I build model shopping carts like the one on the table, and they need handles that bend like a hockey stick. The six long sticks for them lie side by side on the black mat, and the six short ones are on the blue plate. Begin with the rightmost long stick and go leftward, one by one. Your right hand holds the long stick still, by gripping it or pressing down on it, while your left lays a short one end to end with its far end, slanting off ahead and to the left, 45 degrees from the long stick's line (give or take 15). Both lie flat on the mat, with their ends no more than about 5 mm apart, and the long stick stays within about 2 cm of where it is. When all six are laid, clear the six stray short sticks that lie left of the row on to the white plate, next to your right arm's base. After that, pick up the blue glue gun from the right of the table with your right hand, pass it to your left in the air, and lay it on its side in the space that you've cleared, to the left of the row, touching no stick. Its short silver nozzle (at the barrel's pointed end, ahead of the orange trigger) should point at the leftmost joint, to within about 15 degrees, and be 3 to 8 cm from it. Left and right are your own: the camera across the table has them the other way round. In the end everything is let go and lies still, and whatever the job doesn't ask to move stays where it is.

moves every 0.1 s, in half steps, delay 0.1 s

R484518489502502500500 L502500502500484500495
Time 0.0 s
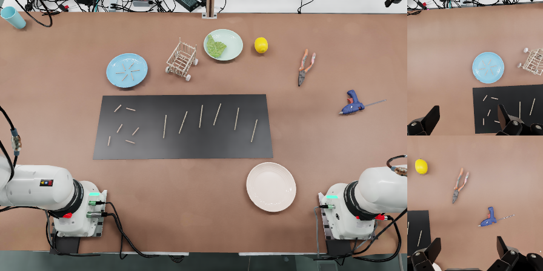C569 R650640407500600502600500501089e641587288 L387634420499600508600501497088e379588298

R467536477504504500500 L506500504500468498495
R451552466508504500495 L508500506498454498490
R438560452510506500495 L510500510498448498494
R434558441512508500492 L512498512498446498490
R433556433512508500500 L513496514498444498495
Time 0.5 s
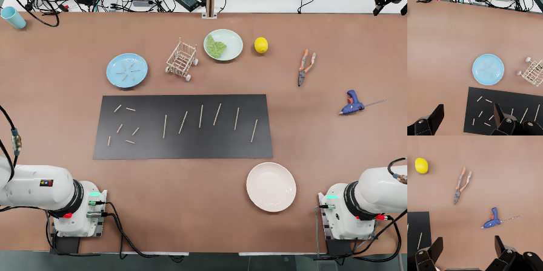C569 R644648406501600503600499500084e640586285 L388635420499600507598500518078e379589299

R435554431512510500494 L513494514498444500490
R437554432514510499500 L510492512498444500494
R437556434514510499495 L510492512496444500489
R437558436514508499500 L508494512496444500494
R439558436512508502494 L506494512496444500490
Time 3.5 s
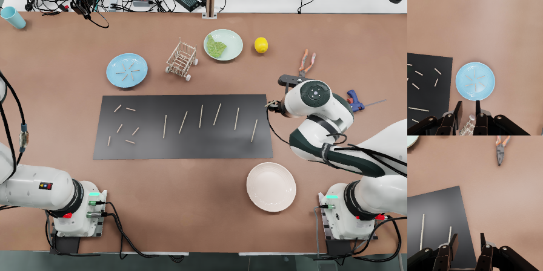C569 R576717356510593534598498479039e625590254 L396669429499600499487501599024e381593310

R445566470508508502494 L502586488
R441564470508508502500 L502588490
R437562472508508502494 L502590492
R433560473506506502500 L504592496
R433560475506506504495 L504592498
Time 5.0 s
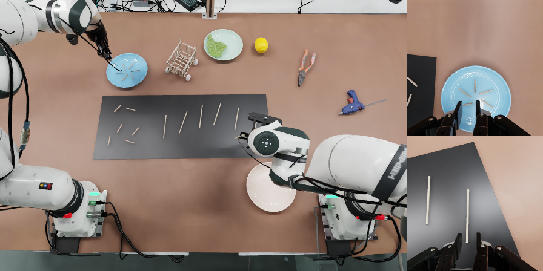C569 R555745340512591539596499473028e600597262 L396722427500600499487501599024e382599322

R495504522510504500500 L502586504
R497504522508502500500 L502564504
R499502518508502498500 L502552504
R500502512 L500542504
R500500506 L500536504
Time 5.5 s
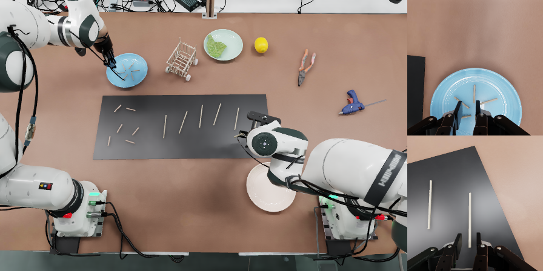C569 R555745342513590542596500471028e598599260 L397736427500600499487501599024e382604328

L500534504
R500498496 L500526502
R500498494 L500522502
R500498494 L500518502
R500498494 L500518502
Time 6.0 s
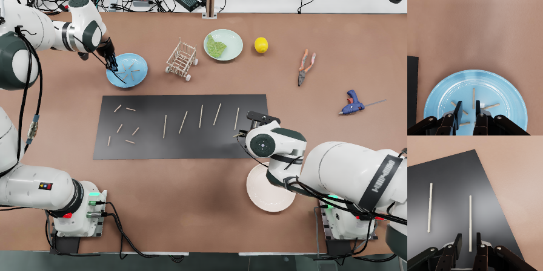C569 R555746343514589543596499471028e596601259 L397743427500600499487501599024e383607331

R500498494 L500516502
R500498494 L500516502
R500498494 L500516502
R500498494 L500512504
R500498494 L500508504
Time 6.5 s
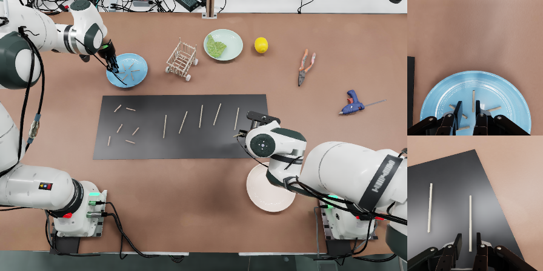C569 R555746343514589543596499471028e596601259 L396745427500600499487501599024e383608332

R500498494 L502504504
R500498494
R502498494 L500500504
R502498494
R504500496
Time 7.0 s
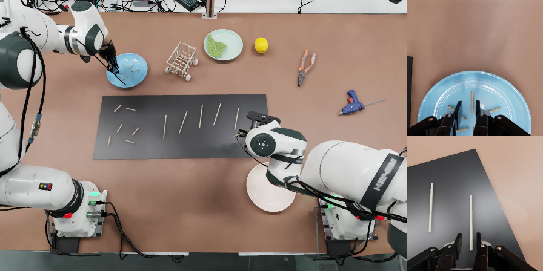C569 R554745343513589543596500471028e597600259 L397746427500600499486501599024e383608333

R506502496
R506502496
R508502498
R508502498
R506502498
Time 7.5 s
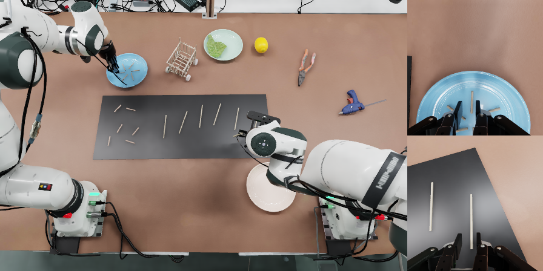C569 R554745342513590542596500471028e597600260 L397746427500600500485500599024e383608333

hold
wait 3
R498510504 L502508502500504500500
R498520504 L502518504500506500500
R498520504 L502518504500506500500
R496526506 L502522506500510500500
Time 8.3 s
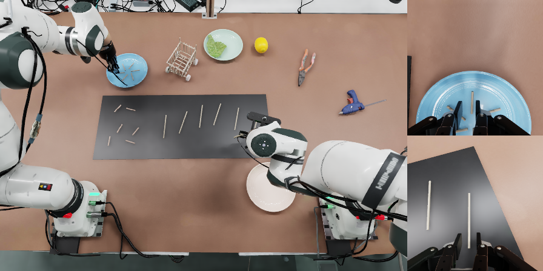C569 R555746341514590542596499471028e597600260 L397747427500600500485500599024e384609333

R494526510 L502522508500512500500
R492524512 L502518510500514500500
R491522516 L500518510500512500500
R489522518 L500516510500510500500
R489522518506498504500 L500516510500508500500
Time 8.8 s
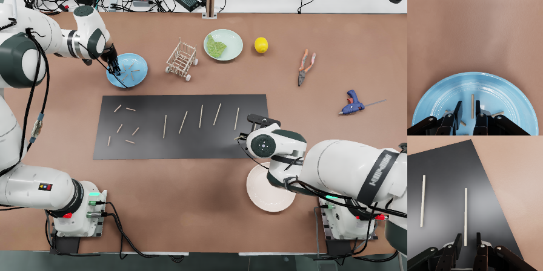C569 R556749340514591540596498471028e596600261 L397750427500600500488500599024e384610335

R489522520506498502500 L500514510500508500500
R491522522506498502488 L500512512500508500490
R493522522508498502488 L500510512500508500490
R493520524508498502489 L500508512500508500491
R493518524508500500500 L500506512500508500500
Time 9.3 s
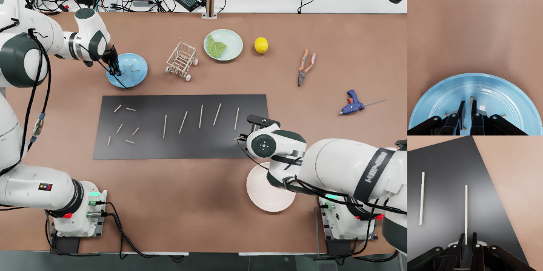C569 R555750340513591539596499471016e595601262 L397753426500600500488500599015e384611335

R495518522508500500500 L501504514500508500500
R493516522508500500500 L501504514500508500500
R493516522508498500500 L500504512
R495514524508498498500 L500504508
R497510522508498498500 L500502504
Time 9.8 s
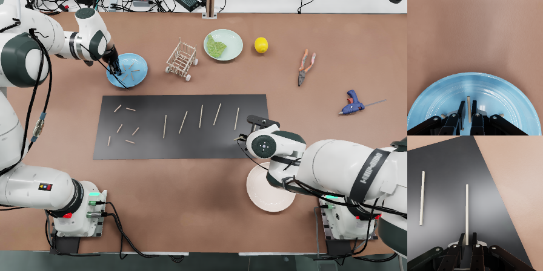C569 R555752340512591540596500471016e593602262 L397753428500600500491500600015e384612336

R499506516506500498500
R498502508 L498502496
R500500500 L500500500500500500500
R500500500
hold
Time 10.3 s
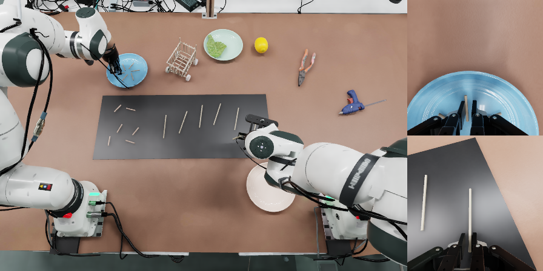C569 R554753343512590542596500471016e590604261 L397753429500600500491500600015e384612337

hold
hold
R502500496 L500502500
R502500496
R502500496 L500504500
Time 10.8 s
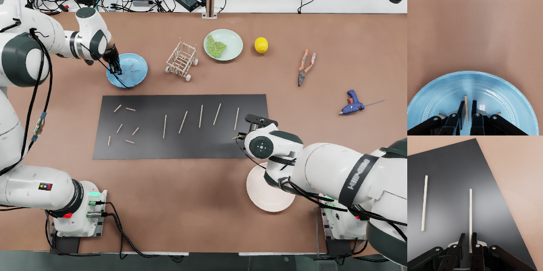C569 R554753343512590543596500471016e590605261 L397753429500600501492500600015e384612337

R502500496 L500506500
R502500496 L500506500
R502500496 L500508500
R502500496 L500508500
R502500496 L500508500
R502500496 L500508500
R502500496 L500508500
R502500496 L500508500
R502500496 L500508500
R502500496 L500508500
R502500496 L500508500
R502500496 L500508500
R502500496 L500508500
R502500496 L500508500
R502500496 L500508500
R502500496 L500508500
R502500496 L500508500
R502500496 L500508500
R502500496 L500508500
L500508500
L500486500
L500466500
L500444500
L500422500
L506404496
L512392490
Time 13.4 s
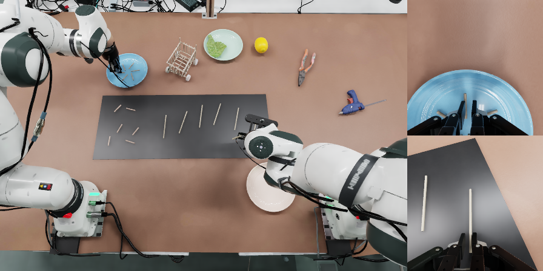C569 R554753343513590543596500471016e590605261 L397750430500600501492499600015e384612336

L517404485498498500510
L521424481498498500510
L521444481498498502509
L521458483
L521462483
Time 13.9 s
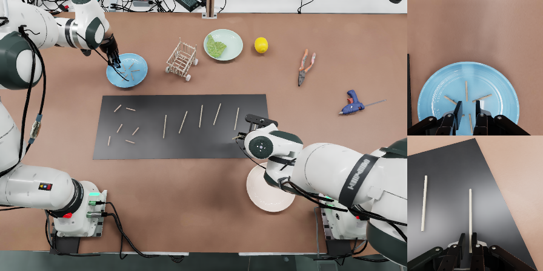C569 R554753343513590543596500471016e590605261 L400741431501600500493500600025e384608332

L521460485
L516460487
L510460488
L505462486
L503464486
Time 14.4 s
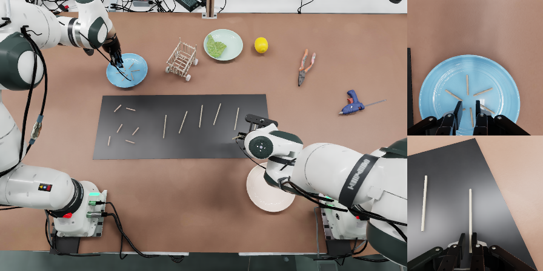C569 R554753343513590543596500471016e590605261 L403740431500600500493500600025e385608332

L501464486
L501466486
L500476488
L498488488
L496502490
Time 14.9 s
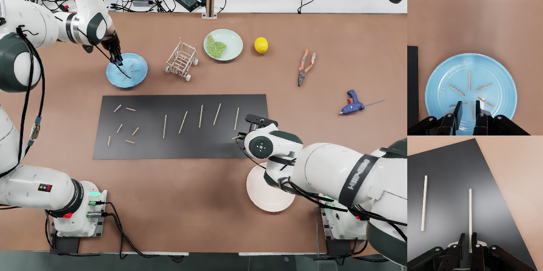C569 R554753343513590543596500471016e590605261 L404735430500600500492500600025e385606330

L496508492
L496508498
L500506502
L502502506
L502502508
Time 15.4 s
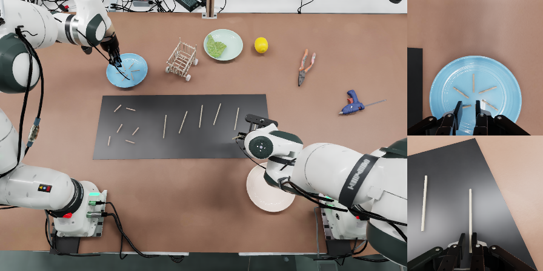C569 R554753343513590543596500471016e590605261 L403735428499600499491501600025e385605329

L502502508
L502502506
L500502504
hold
hold
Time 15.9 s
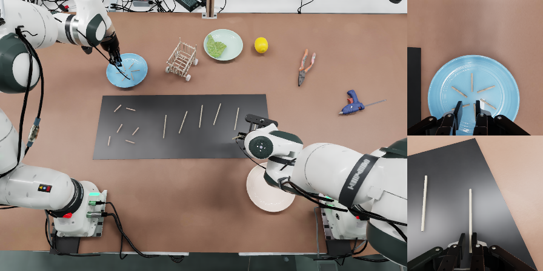C569 R554753343513590543596500471016e590605261 L403735429499600500491500600025e385605329

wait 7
L482510501
L464518501498500498500
L464518499
L470528501
L484534501
L492536502
L498534502
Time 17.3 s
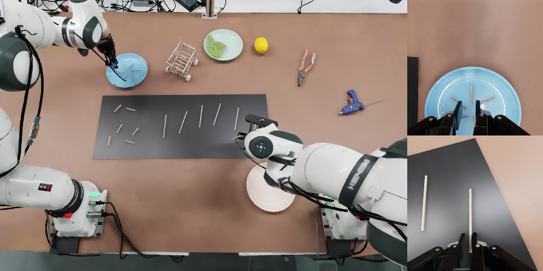C569 R554753343513590543596500471016e590605261 L397739428499600499490500600025e384606330

L500530502
L500524502
L500522502
L500518502
L500516502
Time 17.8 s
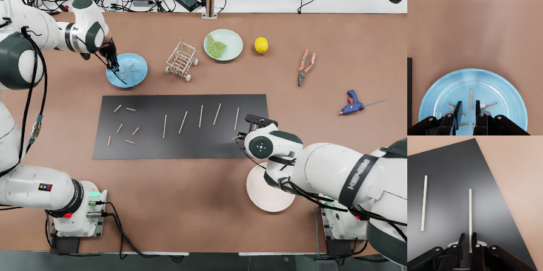C569 R554753343513590543596500471016e590605261 L397744428499600499490501600025e384608332

L500516504
L500512504
L500508504
L500504504
L500502504
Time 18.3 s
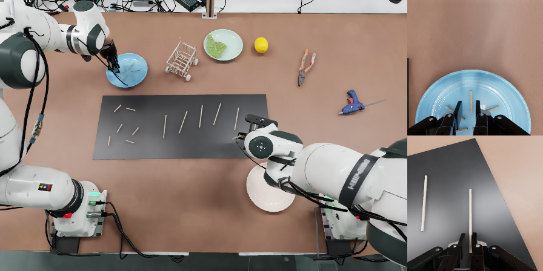C569 R554753343513590543596500471016e590605261 L397747428499600499491501600025e384609333

L502500504
L504500504
L504500504
L506500504
L504500504
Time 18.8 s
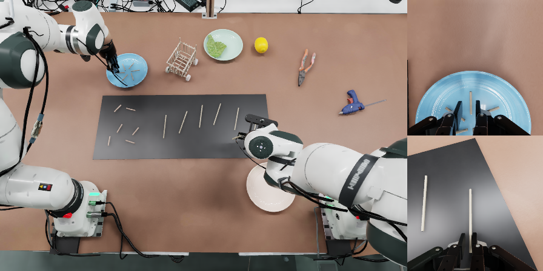C569 R554753343513590543596500471016e590605261 L396747428500600499491501600025e384609334

L504500504
L504502502
hold
hold
hold
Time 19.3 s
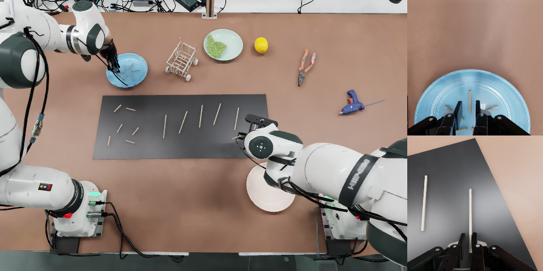C569 R554753343513590543596500471016e590605261 L397747428500600499492501600025e384610334

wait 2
L500506500
L500514500
L500522500
L500524500
L500522502
L500518502
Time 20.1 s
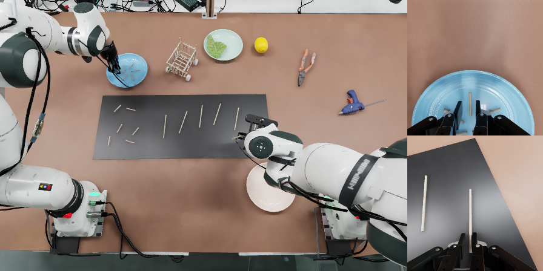C569 R554753343513590543596500471016e590605261 L397749428500600499491501600025e384611335

L500516502
L500512502
L500512502
L500510502502502500490
L500508502502502500490
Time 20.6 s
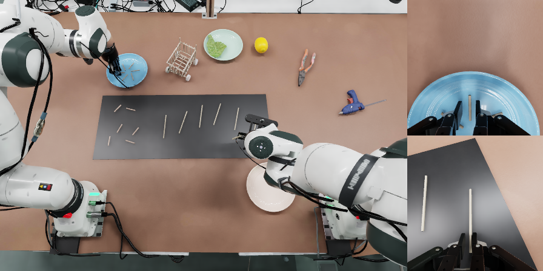C569 R554753343513590543596500471016e590605261 L397752428500600499491501600024e384612336

L500506502502502500491
L500506502
hold
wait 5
L498504498
L498504498
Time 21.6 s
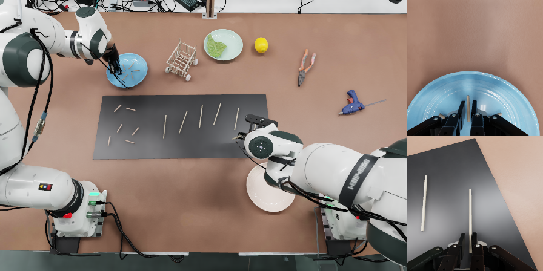C569 R554753343513590543596500471016e590605261 L397753429500600500492500600015e384613337

L498504498
L498504498
L498504498
L498504498
L498502498
R502500498498498500485 L498502498498500500485
R502500498498498500485 L498502498500500500485
R502500498498498500486 L498502498498500500486
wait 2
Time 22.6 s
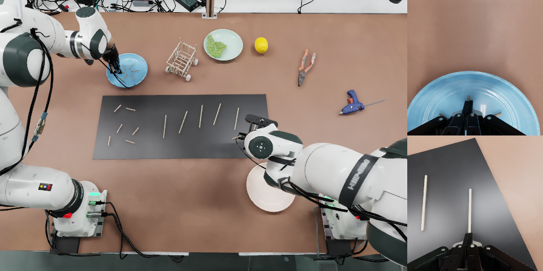C569 R554753343513590543596500471003e590605261 L397753429500600500492500600003e384612337

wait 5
L498472498
L498442498
L500420498
L518396495
R502498498 L535378487502504500497
L547376478
L569396467504510500497
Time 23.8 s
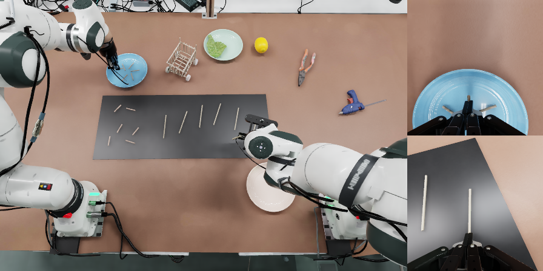C569 R554753343513590542596500471003e590605261 L398745430501600498493502600003e384610334

L586420457504514502497
L592442448502516502497
L596458444502518502497
L594464444502518502497
L588466446504518502497
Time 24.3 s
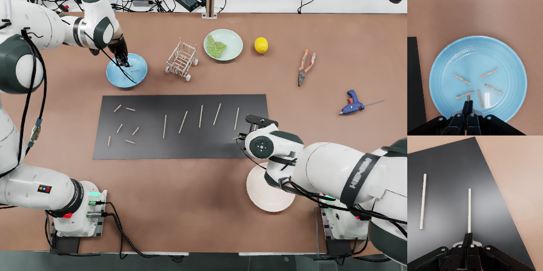C569 R555753342513590542596500472003e591604261 L413737426502600499503501600003e387606329

L586464449506518502497
R498498504 L584462451508520502497
R498498504 L582462453508520504497
R498498504 L584462455508520504497
R498498504 L584464455510520504497
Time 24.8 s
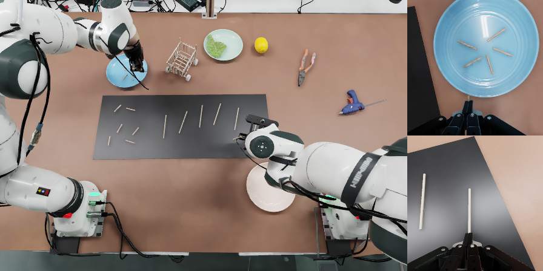C569 R555753342513590541596500471003e591604261 L431737419503600498515501599003e392605327

R498498504 L582464457510520504497
R498498504 L582464459510520504497
R496498504 L582466459510520504497
R496498504 L583466461510520504497
R496498504 L585466463510520502497
